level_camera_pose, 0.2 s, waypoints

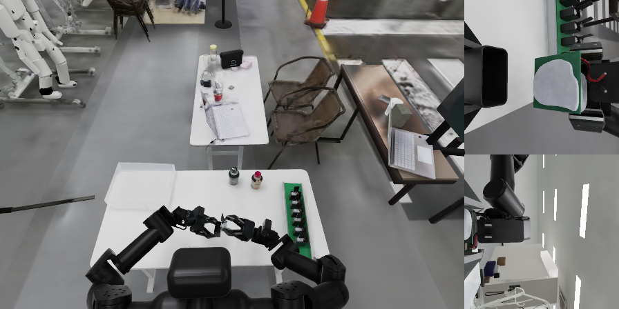R 5 1052 442, -94 -28 22, 22 4 98, 47. L -46 1161 456, 85 51 -11, -13 0 -99, 55. Camera 1307, 2 78 62, 100 -3 0
R501763360406472522522504598047 L489790364585551489487500401055

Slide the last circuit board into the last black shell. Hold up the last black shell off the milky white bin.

R500763361407469519520502598003 L491790364585551486484500401014
